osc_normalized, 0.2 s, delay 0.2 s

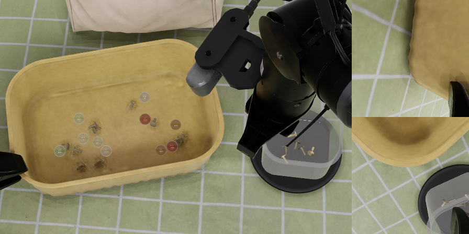R 354 -103 98, 6 4 -100, 85 -53 3, 10. L 299 186 65, 40 -71 -58, 28 -50 82, 13. Camera 14 -15 865, 40 2 -91, 4 -100 -1

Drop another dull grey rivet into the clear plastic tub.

[-0.005, -0.052, -0.135, -0.010, 0.001, 0.092, 0.88, 0.000, 0.000, 0.000, 0.000, 0.000, 0.000, 0.77]
